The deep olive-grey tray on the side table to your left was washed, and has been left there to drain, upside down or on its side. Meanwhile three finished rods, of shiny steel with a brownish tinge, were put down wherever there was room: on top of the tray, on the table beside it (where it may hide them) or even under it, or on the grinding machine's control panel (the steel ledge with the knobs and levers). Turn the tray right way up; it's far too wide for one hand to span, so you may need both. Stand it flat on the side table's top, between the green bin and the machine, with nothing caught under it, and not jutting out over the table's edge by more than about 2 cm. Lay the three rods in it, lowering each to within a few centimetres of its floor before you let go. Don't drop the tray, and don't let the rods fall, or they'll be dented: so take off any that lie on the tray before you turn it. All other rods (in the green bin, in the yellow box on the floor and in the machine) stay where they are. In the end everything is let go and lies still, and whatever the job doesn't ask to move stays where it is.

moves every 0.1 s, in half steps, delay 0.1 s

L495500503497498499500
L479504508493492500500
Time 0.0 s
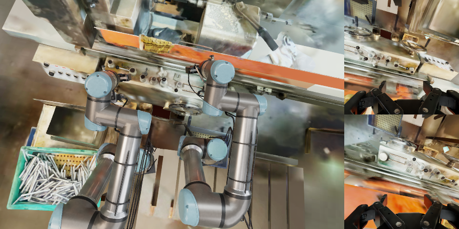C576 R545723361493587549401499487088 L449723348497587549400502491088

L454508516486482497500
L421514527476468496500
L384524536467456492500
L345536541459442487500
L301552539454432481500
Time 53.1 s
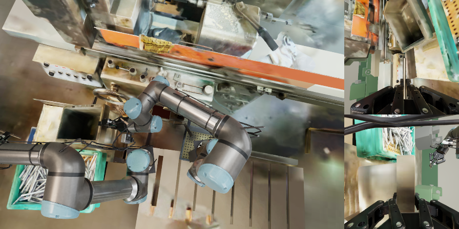C576 R427765299412546509454411505043 L322757287531552579488585449009

R500536500504500526490
R501538502504500526490
R501540502504500526490
R501542502504500526490
R500532500504500521490
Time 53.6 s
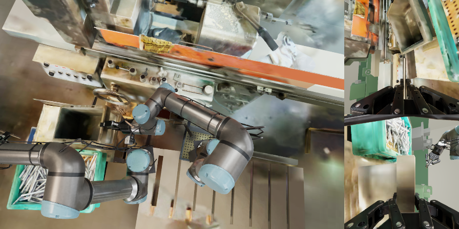C576 R427771299407535509466406504043 L322757287531552579488585449009

R500534500504500521490
R498536501501500521490
R498542501502500522490
R499544503502500522490
R499546503503500524490
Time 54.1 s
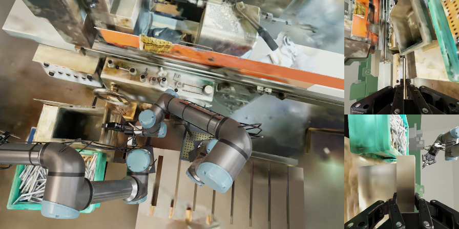C576 R427777299403524510476403503043 L322757287531552579488585449009

R501544502502500522490
R500544500502500522490
R500544500504500521490
R500544500504500521490
R500544500504500521490
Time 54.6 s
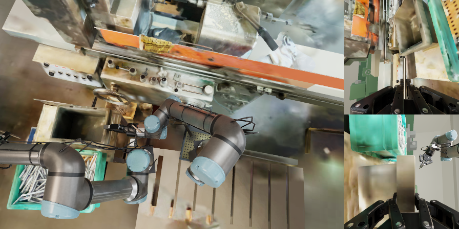C576 R426784299401513510488401502043 L322757287531552579488585449009

R501546502504500521490
R501544502502500522490
R501538502501500518490
R501526502501500513490
R501516502501500509490
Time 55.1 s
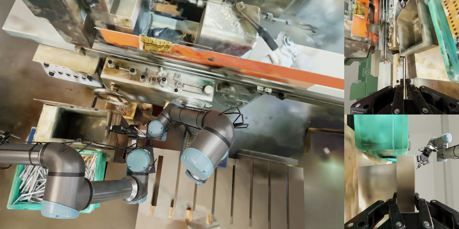C576 R427791299401502510498400500043 L322757287531552579488585449009

R500512500500500504526
R500510500501500502526
R498508501501500502526
R498504501501500502526
R499502503501500502526
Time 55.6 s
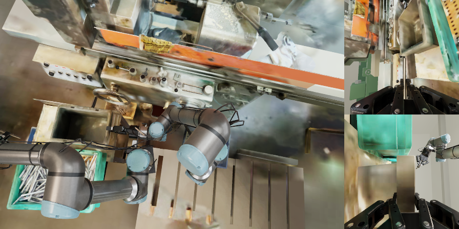C576 R426792299400500510500400500057 L322757287531552579488585449009

R500502500500500500512
R510502501
R518502503
R525502503
R528500504
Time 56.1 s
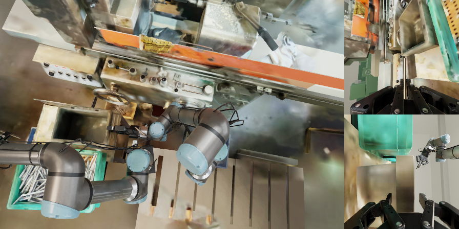C576 R428793300400500510500400500069 L322757287531552579488585449009

R528498504
R525498503
R524498504
R523498503
R521498504
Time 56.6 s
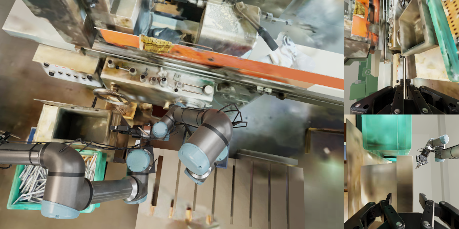C576 R431793300400500510500400500069 L322757287531552579488585449009

R518498503
R516498504
R515498502
R513500502
R513500502
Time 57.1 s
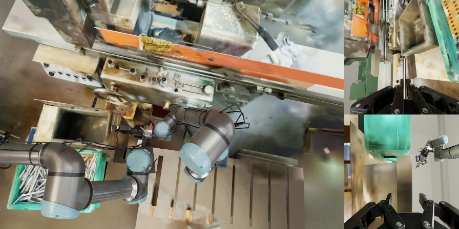C576 R434792300400500510500400500069 L322757287531552579488585449009

R511500503
R511498503
R510498501
R507498500
R507492500
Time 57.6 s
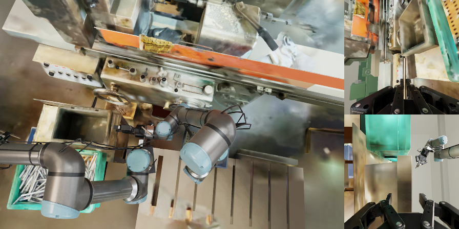C576 R436793300400500510500400500069 L322757287531552579488585449009

R507484500
R505486501
R505488501
R503492501
R503496501
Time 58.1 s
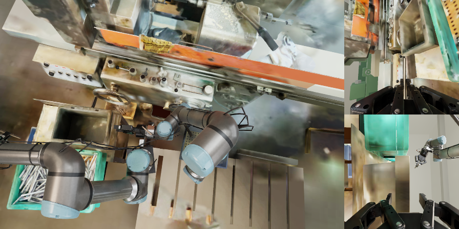C576 R436791300400500510500400500069 L322757287531552579488585449009

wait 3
R503480498505498504500
R511430491521490515500
R524370478543480525500
R543322460568470536500
R561304442586466537500
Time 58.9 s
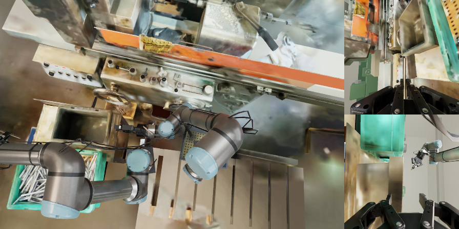C576 R438781299400493504507401490069 L322757287531552579488585449009

R569322432591466534500
R563366438578472525500
R545414454557482517500
R527454472534490510500
R515478486519494505500
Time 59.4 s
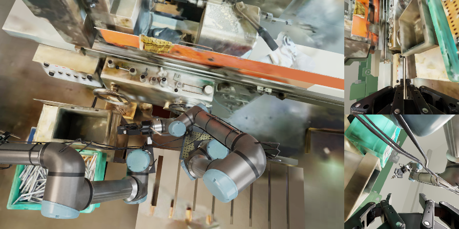C576 R446759291403480484525414455069 L322757287531552579488585449009

R508490493508498502500
R503496498
hold
hold
hold
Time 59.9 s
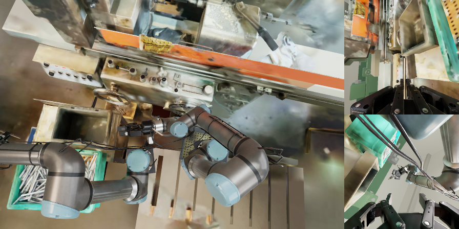C576 R447757290404480483526416453069 L322757287531552579488585449009

hold
L510500508497504502492
L537502527489512505492
L578502551478526511492
L626506573466540518492
L671512585455554525492
L704518584445564536492
L724526572438572545492
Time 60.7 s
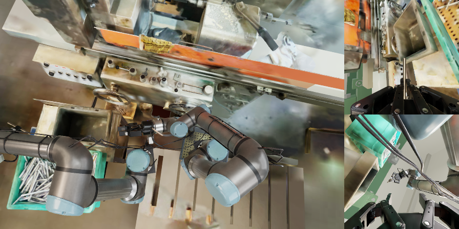C576 R447757290404480483526416453069 L339757297540567563471574440009

L725532550436574556492
L714536524436574565492
L690538501439572570492
L661538484446566573492
L629536473453558573492
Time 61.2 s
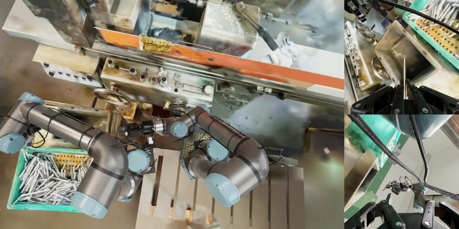C576 R447757290404480483526416453069 L372762303531593522429538441009

L596532470462548568492
L567526471472538557492
L542520477482528544492
L524512485489518528492
L513508490494510518492
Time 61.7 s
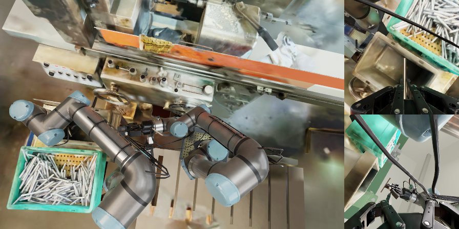C576 R447757290404480483526416453069 L384766299504600501411504455009

L507504496496504509492
L503504498
hold
hold
hold
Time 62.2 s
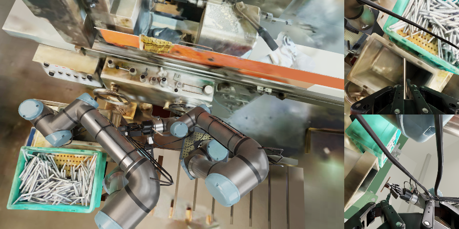C576 R447757290404480483526416453069 L385766298500600500410500457009

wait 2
L498512504
L490546515
L482594528
L479650539
L481696542
L492726537
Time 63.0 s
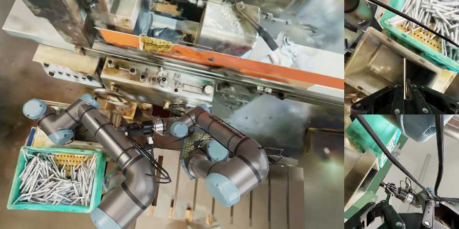C576 R447757290404480483526416453069 L382779302500600500410500456009

L506736525
L518726510
L525696499
L526650493
L519598493
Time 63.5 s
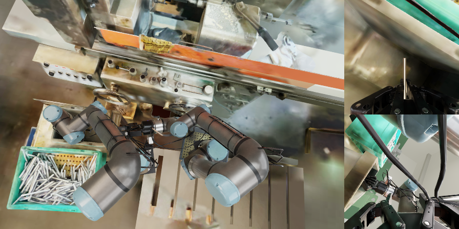C576 R447757290404480483526416453069 L384812305500600500410500456009

L513556494
L507530496
L503514498
L502506499
hold
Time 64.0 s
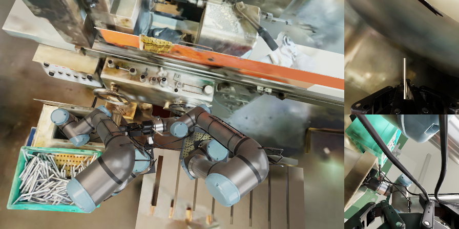C576 R447757290404480483526416453069 L385819304500600500410500456009

hold
hold
R501500497504490495462 L500508500
R501500497505480490462 L500516500
R501500497508474486462 L500520500
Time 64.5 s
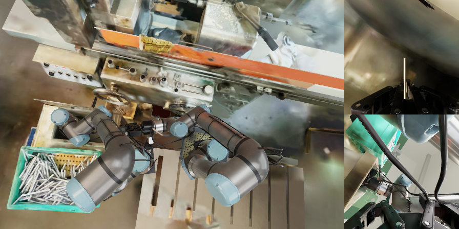C576 R447758290404481481526416453069 L385819304500600500410500456009

R500500500507478489490 L500518500
R500502500510470482469 L500514500500500500517
R502502499513464478484 L500510500500500500517
R502502499515456475500 L500506500500500500517
R503502498516450472500 L500504500500500500517
